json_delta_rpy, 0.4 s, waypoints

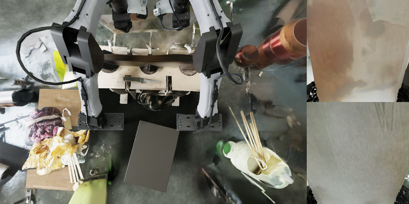R 431 -118 567, 6 -7 -100, 100 7 6, 74. L 414 106 574, 0 -4 -100, -100 -8 1, 74. Camera -2 -11 1192, 13 0 -99, 1 -100 0

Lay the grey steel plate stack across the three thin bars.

{"right": {"position": {"x": 17.0, "y": 6.4, "z": -38.3}, "rotation": {"roll": 0.9, "pitch": 0.4, "yaw": -3.4}, "grip": 0.59}, "left": {"position": {"x": 33.6, "y": 9.7, "z": -46.7}, "rotation": {"roll": 0.4, "pitch": 1.4, "yaw": -3.4}, "grip": 0.58}}
